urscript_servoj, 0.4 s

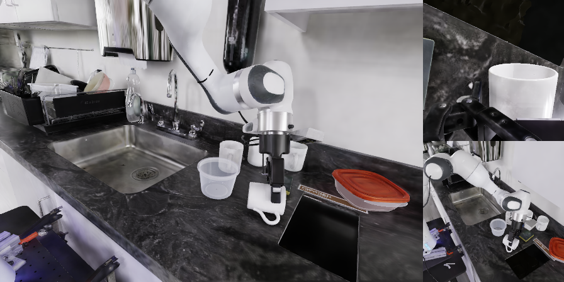R joints -14 32 -18 -103 -16 122 -133, 486 -378 177, -33 -25 -91, -86 -32 40, 89. Camera 13 -471 497, 80 48 -36, 54 -84 7
servoj([-0.2448, 0.5547, -0.3156, -1.7915, -0.2770, 2.1333, -2.3281])
rq_move(0)

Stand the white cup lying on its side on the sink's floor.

servoj([-0.2390, 0.5519, -0.3218, -1.8064, -0.2879, 2.1522, -2.3164])
rq_move(115)
